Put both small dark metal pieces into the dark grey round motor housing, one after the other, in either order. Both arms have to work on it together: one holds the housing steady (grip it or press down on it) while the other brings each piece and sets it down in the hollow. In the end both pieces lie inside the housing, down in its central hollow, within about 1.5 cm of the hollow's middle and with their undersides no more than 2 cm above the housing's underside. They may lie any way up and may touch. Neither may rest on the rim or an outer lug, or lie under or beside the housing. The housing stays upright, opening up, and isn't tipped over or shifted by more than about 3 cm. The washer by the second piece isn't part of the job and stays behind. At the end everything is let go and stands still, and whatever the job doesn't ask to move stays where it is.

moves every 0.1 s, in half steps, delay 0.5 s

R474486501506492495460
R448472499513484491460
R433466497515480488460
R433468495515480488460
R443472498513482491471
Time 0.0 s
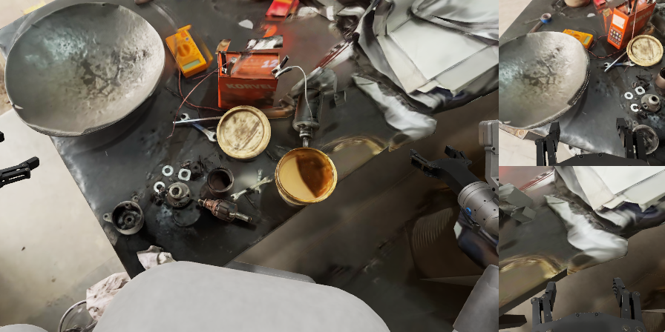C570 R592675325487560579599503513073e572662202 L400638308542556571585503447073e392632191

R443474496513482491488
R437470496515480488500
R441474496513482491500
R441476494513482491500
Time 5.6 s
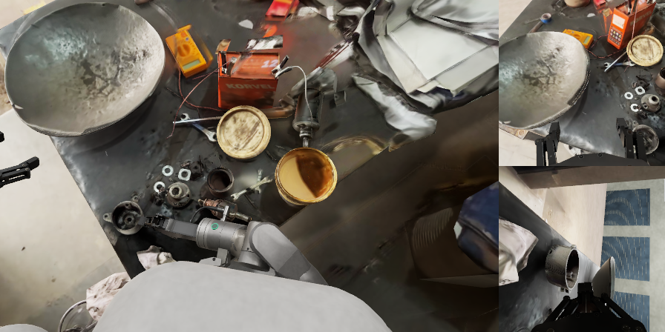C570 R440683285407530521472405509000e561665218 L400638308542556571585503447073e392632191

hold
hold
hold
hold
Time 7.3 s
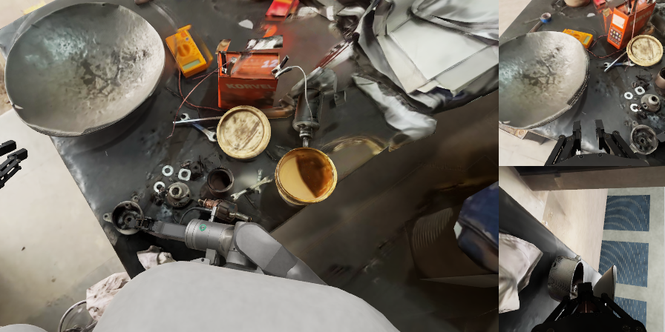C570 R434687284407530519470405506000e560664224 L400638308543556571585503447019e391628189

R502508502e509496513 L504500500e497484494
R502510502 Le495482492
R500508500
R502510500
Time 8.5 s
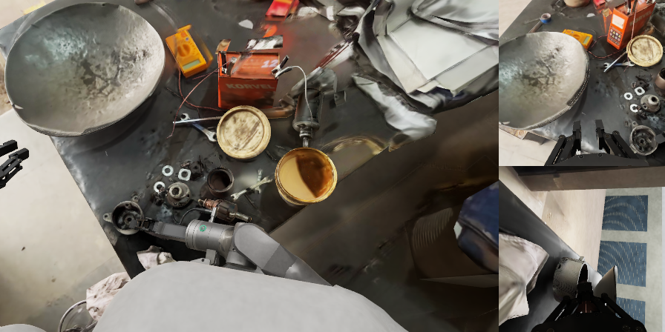C570 R434688284406529519472404506000e561664226 L400638308542557571585503447019e390623187

R506512499
R506514499
R506514499
R506512499
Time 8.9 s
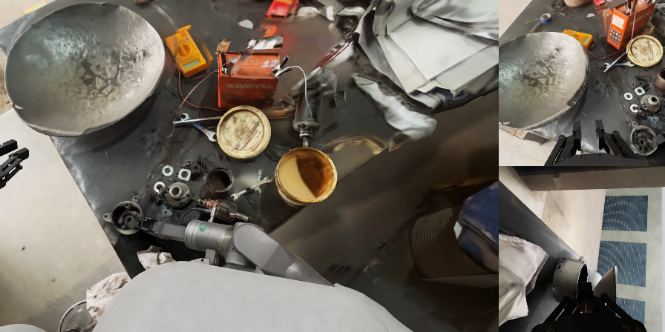C570 R433688284406529519472404506000e562663227 L400638308542557571585503447019e390623188

R506512499
R506514499
R506514499
R506512499
R506512499
R506512499
R506514499
R506514499
R504512500 L502502502500502502500e496498502
R504512500 L509506509501510508500e485492512
R504512500 L518514520500520518500e471484527
R504512500 L531522529498528524500e456474541
R504512500 L542530534499538532500e447466554
R504512500 L552540535500546538500e445458568
R506512499 L564550534498556540500e442454584
R504512500 L573560529496564545500e446450600
R504512500 L576568520497570547500e453446609
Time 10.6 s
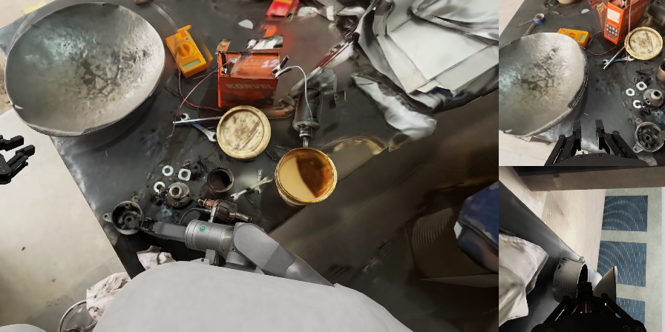C570 R433688284406529519472404506000e562663227 L404640312544561566577513437019e385619193

R504512500 L581574510497574547500e464446618
R504512500 L578582498497578547500e477448625
R504512500 L575586486495582547500e489452630
R504512500 L566588477495582547500e503456632
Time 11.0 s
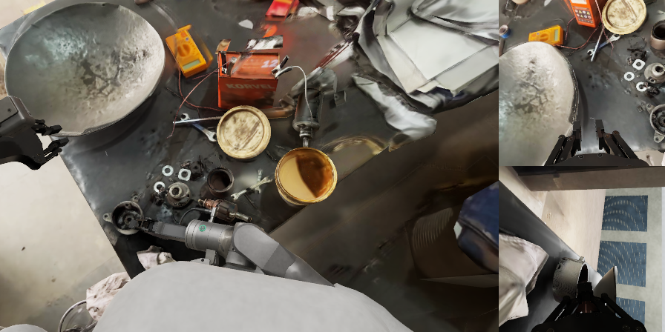C570 R433688284406529519472404506000e562663227 L416649319545575549540532414019e374611209

R504512500 L557586472494582543500e517462627
R504512500 L549582465492580539500e528470620
R504512500 L537574466494574537500e535474611
R504512500 L523560472495568533500e540478596
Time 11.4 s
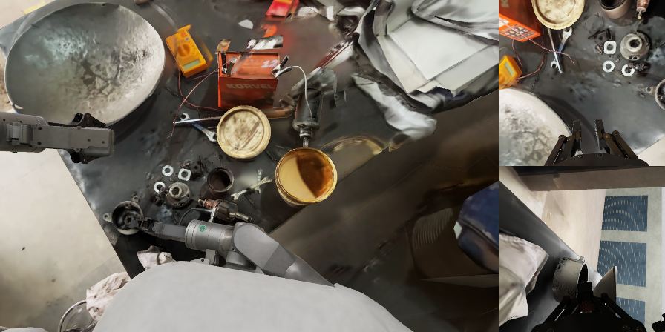C570 R433688284406529519472404506000e562663227 L431664321536590525477535409019e369601233

R504512500 L517550474495560529500e540486580
R504512500 L512544477494548525500e537492565
R504512500 L506532483496534517500e529496547
R504512500 L501520490497520510500e517496524
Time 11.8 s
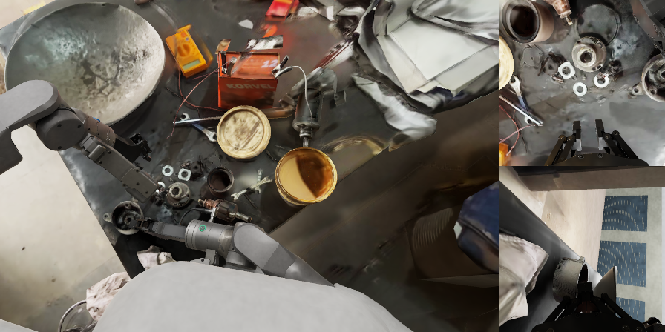C570 R433688284406529519472404506000e562663227 L442681315517598506424517438019e373594257

R504512500 L498508496500508504500e507498509
R504512500 L496504498
R504512500
R504512500
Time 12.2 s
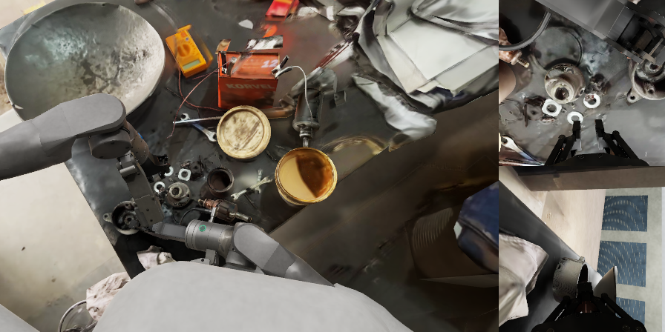C570 R433688284406529519472404506000e562663227 L445688311503600501406503466019e379591270

R504512500
R504512500
R504512500
R504512500
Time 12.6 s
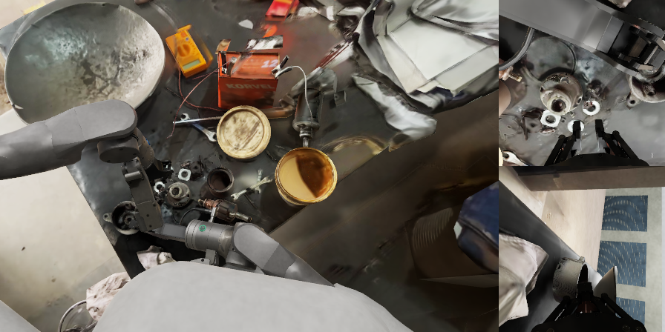C570 R433688284406529519472404506000e562663227 L446690310500600500404500472019e381591273

R504512500
R504512500 L500502500
R504512500 L500504500
R504512500 L500506498
R504512500 L500508496498500502500e514476515
R504512500 L500508496e516472516
R504512500 L496504500
R504512500 L498506500
R504512500 L500504500
R504512500 L498504500
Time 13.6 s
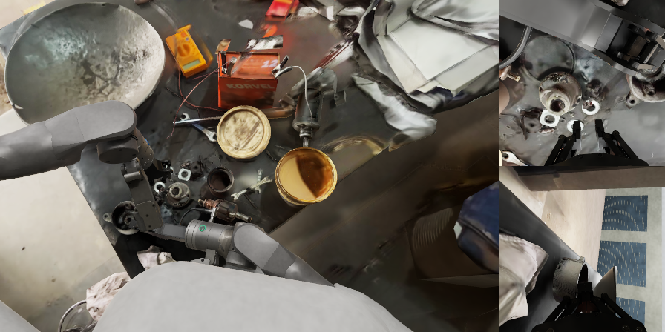C570 R433688284406529519472404506000e562663227 L445691310501600500404501472019e381591273

R504512500 L498508500
R504512500 L498510498e509490509
R504512500 L500508498e509490509
R504512500 L498506502
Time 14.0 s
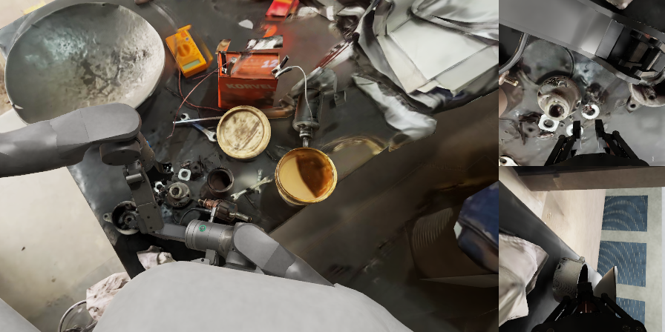C570 R433688284406529519472404506000e562663227 L445692309500600500404500472019e383588275

R504512500 L500506502
R504512500 L498508500
R504512500 L498508498
R504512500 L500508498
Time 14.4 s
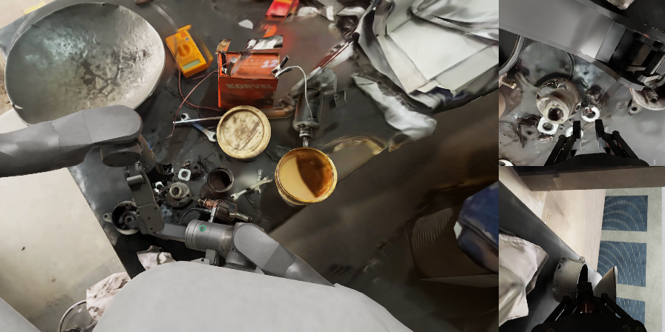C570 R433688284406529519472404506000e562663227 L445694309500600500404500473019e383587275

R504512500 L500508500
R504512500 L498508500
R504512500 L498510500
R504512500 L500510498
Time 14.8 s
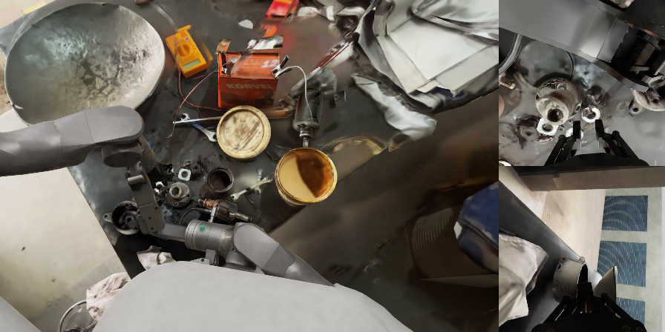C570 R433688284406529519472404506000e562663227 L445694309500600500404500472019e384587276

R504512500 L500508498
R506512499 L500508498
R504512500 L498508500
R504512500 L500500500
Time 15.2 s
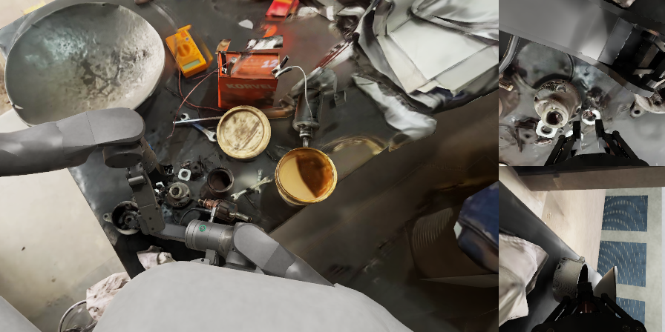C570 R433688284406529519472404506000e562663227 L445696309500600500404500472019e384587276

R504512500
R504512500
R504512500
R504512500
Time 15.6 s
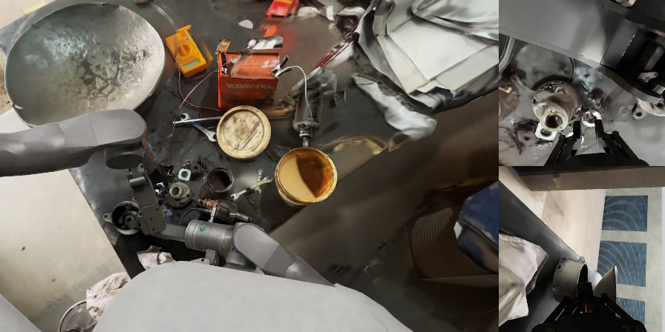C570 R433688284406529519472404506000e562663227 L445696309500600500404500472017e384587277

R504512500
R504512500
R504512500 L500502500
R504512500 L500506500
R504512500 L500506500
R504512500 L500508498
R504512500 L500508498
R504512500 L498508498
R504512500 L498508498
R504512500 L498510498
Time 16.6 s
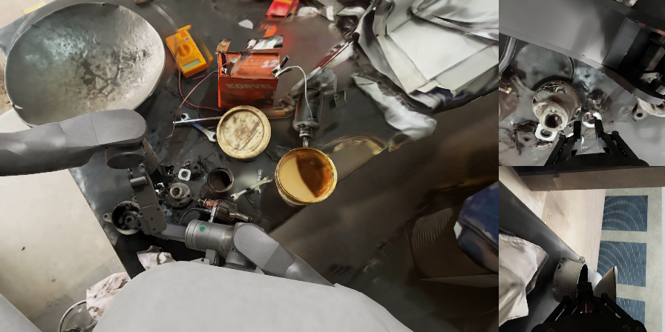C570 R433688284406529519472404506000e562663227 L445697309500600500404499472017e385587277

R504512500 L498508500
R504512500 L498504500
R504512500
R504512500
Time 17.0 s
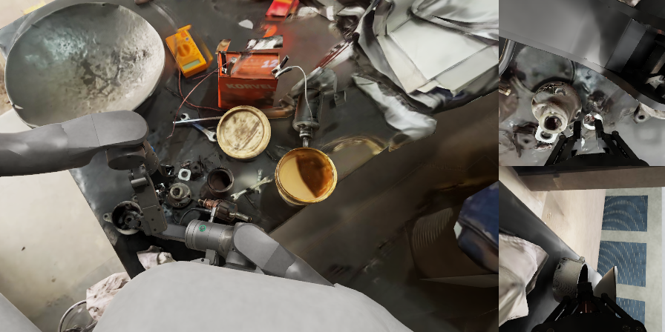C570 R433688284406529519472404506000e562663227 L446698309500600500404500472017e385588278

R504512500
R506512499
R504512500
R504512500
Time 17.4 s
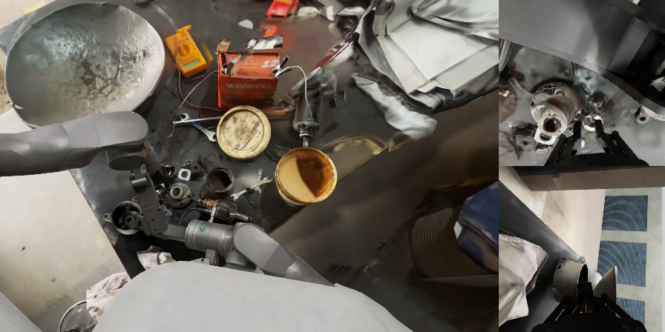C570 R433688284406529519472404506000e562663227 L446698309500600500404500472017e385588278

R504512500 L498502498
R504512500 L496500496
R504512500 L496500496500500500483
R504512500 L496500496500500500483
R504512500 L500498498500500500490
R504512500 L500498500500500500490
R504512500 L500498500500500500490
R504512500 L500486500
R504512500 L500474500
R504512500 L502446502
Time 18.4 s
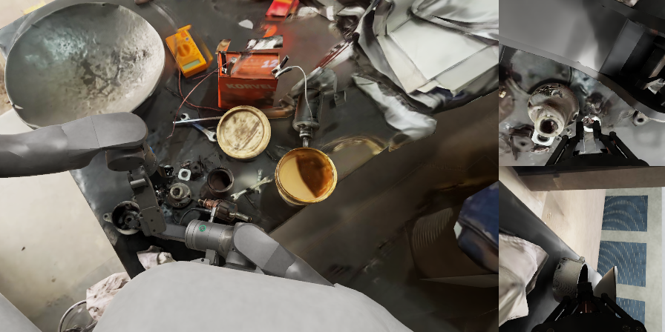C570 R433688284406529519472404506000e562663227 L445698309500600500404500472011e385588277

R504512500 L502424504
R504512500 L505446508
R504512500 L505478506
R504512500 L500496500
R504512500
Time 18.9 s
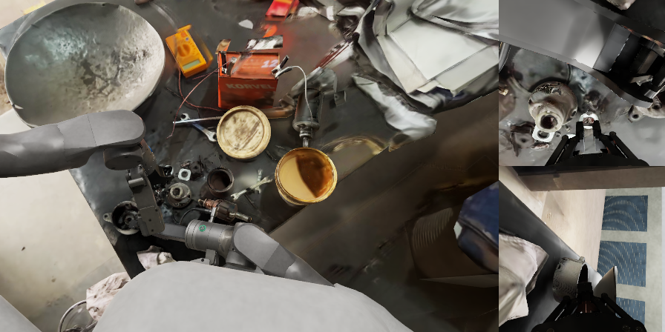C570 R433688284406529519472404506000e562663227 L444694308499600499404498472011e384587276

R504512500
R504512500
R504512500
R504512500
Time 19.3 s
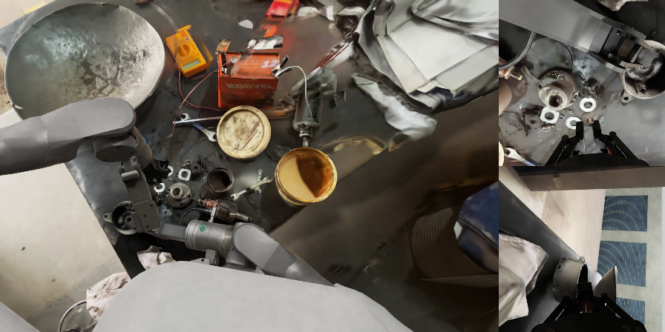C570 R433688284406529519472404506000e562663227 L445687309499600500404499472011e381585272

R504512500
R504512500
R504512500 L493498491500498498490
R504512500 L486498481500494498490
R504512500 L484500480500492500490
R504512500 L484500480500492502490
R504512500 L482500478500494500490
R504512500 L484502478500494500490
R504512500 L482502478500494500490
R504512500 L482500478500492500490
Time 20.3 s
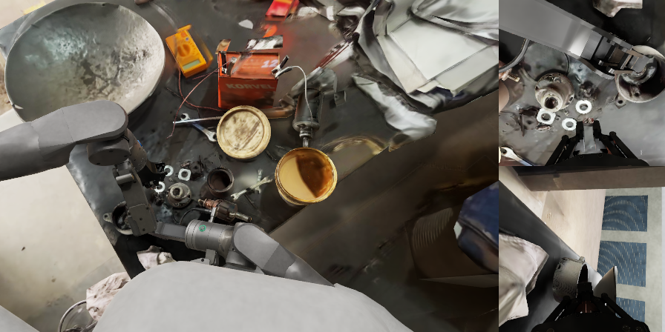C570 R433688284406529519472404506000e562663227 L443687306500600500405500469011e379587268

R504512500 L484500478500492500490
R504512500 L484500478500494500490
R504512500 L482500478500492500490
R504512500 L484500478500492500490
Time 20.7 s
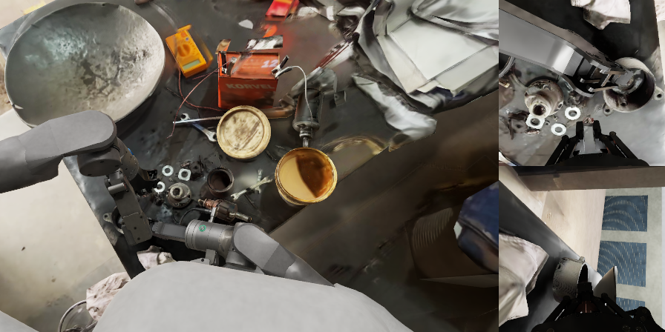C570 R433688284406529519472404506000e562663227 L439687302500600500406500465011e375589263

R504512500 L484500478500492500490
R504512500 L484500478500494500490
R504512500 L484500478500494500490
R504512500 L484506478500494500490
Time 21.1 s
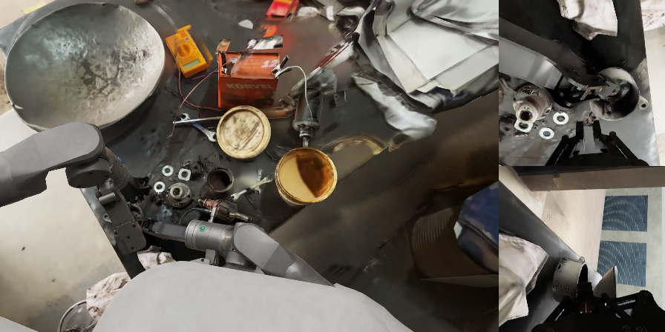C570 R433688284406529519472404506000e562663227 L436687298500600500408500461011e373592256

R504512500 L484512480500492498490
R504512500 L490512483
R504512500 L495518488
R504512500 L497526494
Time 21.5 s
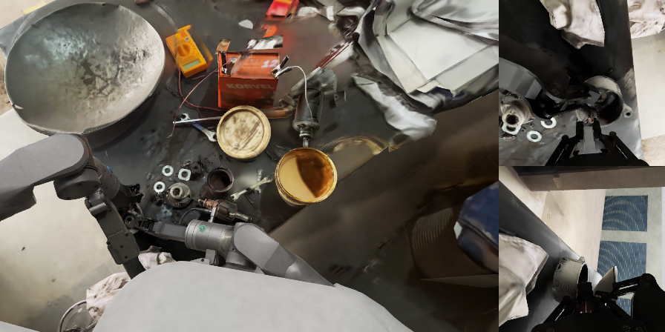C570 R433688284406529519472404506000e562663227 L432686294500600500410500456011e370596248

R504512500 L495530494
R504512500 L494528497
R504512500 L494524499
R504512500 L492522499
